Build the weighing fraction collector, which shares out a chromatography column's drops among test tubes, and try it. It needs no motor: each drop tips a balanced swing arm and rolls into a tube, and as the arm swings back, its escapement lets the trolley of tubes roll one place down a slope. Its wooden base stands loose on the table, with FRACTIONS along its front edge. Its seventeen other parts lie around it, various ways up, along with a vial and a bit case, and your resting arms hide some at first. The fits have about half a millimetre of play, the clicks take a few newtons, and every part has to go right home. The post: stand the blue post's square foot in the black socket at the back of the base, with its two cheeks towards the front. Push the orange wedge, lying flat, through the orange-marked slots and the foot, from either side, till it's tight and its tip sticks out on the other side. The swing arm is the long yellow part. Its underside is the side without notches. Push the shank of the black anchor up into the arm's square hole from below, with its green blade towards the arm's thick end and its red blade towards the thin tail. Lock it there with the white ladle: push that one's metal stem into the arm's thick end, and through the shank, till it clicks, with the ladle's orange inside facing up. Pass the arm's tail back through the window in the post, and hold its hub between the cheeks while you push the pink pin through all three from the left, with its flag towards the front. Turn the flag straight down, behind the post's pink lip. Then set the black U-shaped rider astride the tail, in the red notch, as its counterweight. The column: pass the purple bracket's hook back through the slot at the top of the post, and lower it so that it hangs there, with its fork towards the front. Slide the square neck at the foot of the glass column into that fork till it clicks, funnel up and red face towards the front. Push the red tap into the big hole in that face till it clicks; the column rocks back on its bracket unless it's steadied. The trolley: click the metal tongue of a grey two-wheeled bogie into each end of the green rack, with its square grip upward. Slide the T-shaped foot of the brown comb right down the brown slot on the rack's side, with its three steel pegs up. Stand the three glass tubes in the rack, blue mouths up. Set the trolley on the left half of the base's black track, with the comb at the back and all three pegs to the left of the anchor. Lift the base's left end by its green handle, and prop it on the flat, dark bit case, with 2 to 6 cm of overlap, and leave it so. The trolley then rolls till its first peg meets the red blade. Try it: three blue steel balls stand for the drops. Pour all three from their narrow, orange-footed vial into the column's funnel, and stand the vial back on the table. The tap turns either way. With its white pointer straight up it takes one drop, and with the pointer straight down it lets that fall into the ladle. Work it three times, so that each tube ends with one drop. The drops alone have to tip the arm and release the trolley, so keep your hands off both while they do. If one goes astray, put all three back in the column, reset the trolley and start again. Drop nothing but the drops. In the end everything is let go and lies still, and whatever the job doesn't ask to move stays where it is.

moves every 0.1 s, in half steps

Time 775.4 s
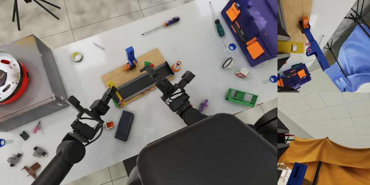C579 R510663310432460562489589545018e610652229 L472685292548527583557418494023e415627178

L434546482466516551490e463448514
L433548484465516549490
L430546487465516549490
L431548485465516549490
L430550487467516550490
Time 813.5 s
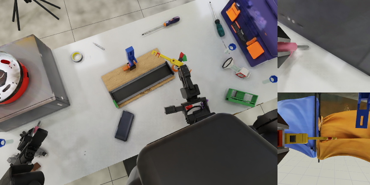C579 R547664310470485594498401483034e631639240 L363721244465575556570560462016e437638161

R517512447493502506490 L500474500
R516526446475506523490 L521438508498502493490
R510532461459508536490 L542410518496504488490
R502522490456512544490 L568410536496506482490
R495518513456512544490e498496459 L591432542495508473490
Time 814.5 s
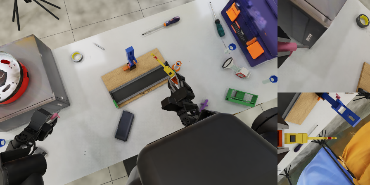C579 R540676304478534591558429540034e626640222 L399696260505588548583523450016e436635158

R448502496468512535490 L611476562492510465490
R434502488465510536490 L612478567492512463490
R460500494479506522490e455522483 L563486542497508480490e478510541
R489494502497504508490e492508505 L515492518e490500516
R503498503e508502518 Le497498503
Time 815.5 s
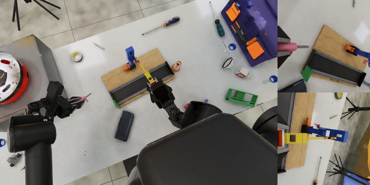C579 R515680298465560572584485552034e602650212 L437691281553578533575475439016e429642183

R448572496471510528490 L596494587489514449490
R481570499483506513490e498506512 L590498593487512448490
R500556504492502504490e525506531 L587504594486514446490
R508528512 L587504594488514451490
R505510504 L588504590488510457490
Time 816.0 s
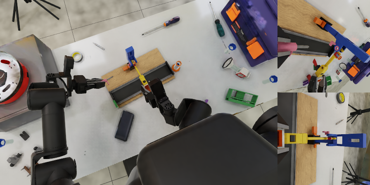C579 R511692298462564567586499551034e600652213 L461692303586548517547438437016e434647215

L587502577490508469490
Re519504524 L582500566493506478490
Re523504530 L561498548499504487490e520486556
L544496531500502494490e507488532
L517502513
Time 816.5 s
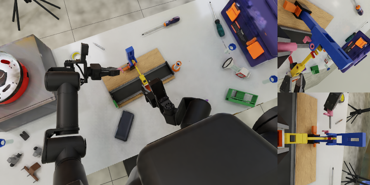C579 R511692299462564567586499550034e602652217 L476693315593535512535430438016e441645232

L508500503
hold
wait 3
R489500517
R480498537
R479494546502502501490
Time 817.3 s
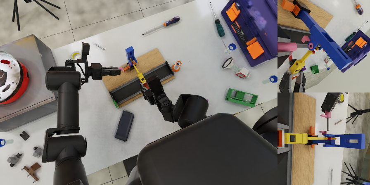C579 R508692302462564567586499551034e599654220 L477692316593535512534429438016e442645232

R483494541504504501490e488514545
R485498531e497510544
R492498521
R493498514
R493500512
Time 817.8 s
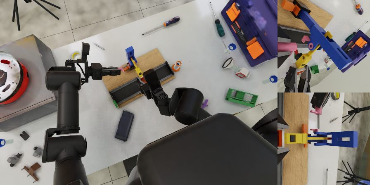C579 R505692308462563568587498550034e597656227 L477692316593535512534429438016e442645232

R491498514e503504531
R492498516e508504535
R495498519
R493498514501502503490
R494500511
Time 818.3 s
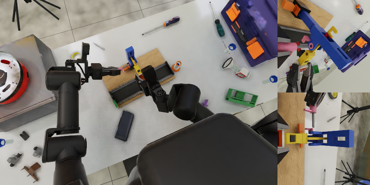C579 R504692312462563568587499549034e597657233 L477692316593535512534429438016e442645232

R496500505e505500517
Re506500517
hold
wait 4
R499500502
R499500504
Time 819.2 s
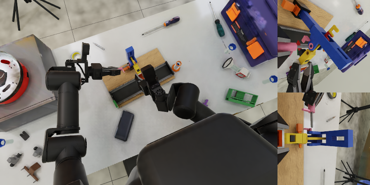C579 R503691312462562568587500549034e597657235 L477692316593535512534429438016e442645232

R498500506e504500523
R498500506e507500526
R497498508
R497498503
R497500503
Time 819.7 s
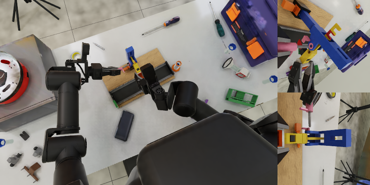C579 R503691314462562568587499549034e598657239 L477692316593535512534429438016e442645232

R497500503
R497500503e503500520
R496500505e504498523
R497500508
R495498509
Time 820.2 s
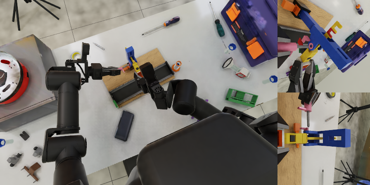C579 R502691315462563568587500549034e599657242 L477692316593535512534429438016e442645232

R494500511
R493500508
R492498510e496500522
R491498512e497500525
R493498512
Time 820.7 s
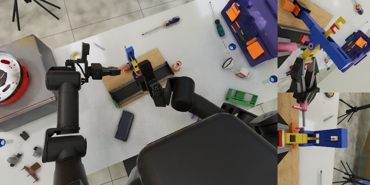C579 R500691317462563568587500549034e598657245 L477692316593535512534429438016e442645233

R498500506
R499500502
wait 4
L502500501
L503500503499502502490
L505500504
L505498504500504500490
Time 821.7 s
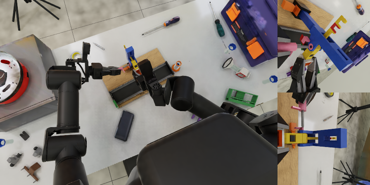C579 R500691318462563568587500549034e598657246 L478693316593536511534429438016e442645233

L505498504e491490507
L507496505e490490505
L503500503
L505500504
L505498504
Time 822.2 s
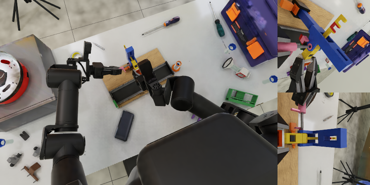C579 R500691318462563568587500549034e598657246 L479693317593536510534429438016e441643235

L507496505
L507498505
L509498505
L507498505
L507498505e492494504
